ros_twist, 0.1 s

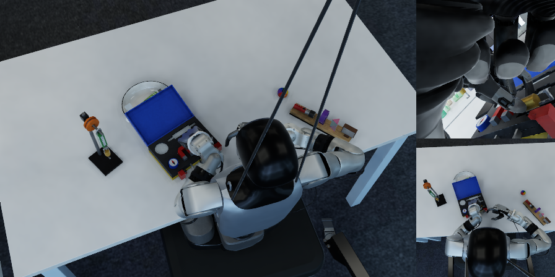R 196 -20 118, -54 80 -27, 71 60 35, 42, tips -38 68 132, -37 123 131, -32 75 77, -47 78 73, -57 80 60. L 279 51 49, 0 -53 -85, 91 35 -22, 15, tips 14 81 129, 12 110 128, 14 82 77, 29 84 75, 42 84 66. Camera -418 243 1305, 49 -14 -86, -28 -96 0

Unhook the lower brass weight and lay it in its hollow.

right_twist: {linear: {x: 0.000, y: 0.000, z: 0.000}, angular: {x: 0.00, y: 0.00, z: 0.00}}
right_gripper: {position: 0.045}
right_thumb: {thumb_x: 0.000, thumb_y: 0.000, thumb_z: 0.000}
right_index: {index_x: 0.000, index_y: 0.000, index_z: 0.000}
right_middle: {middle_x: 0.000, middle_y: 0.000, middle_z: 0.000}
right_ring: {ring_x: 0.000, ring_y: 0.000, ring_z: 0.000}
right_little: {little_x: 0.000, little_y: 0.000, little_z: 0.000}
left_twist: {linear: {x: -0.001, y: 0.000, z: -0.004}, angular: {x: 0.00, y: 0.00, z: 0.00}}
left_gripper: {position: 0.000}
left_thumb: {thumb_x: 0.000, thumb_y: 0.000, thumb_z: 0.000}
left_index: {index_x: 0.000, index_y: 0.000, index_z: 0.000}
left_middle: {middle_x: 0.000, middle_y: 0.000, middle_z: 0.000}
left_ring: {ring_x: 0.000, ring_y: 0.000, ring_z: 0.000}
left_little: {little_x: 0.000, little_y: 0.000, little_z: 0.000}
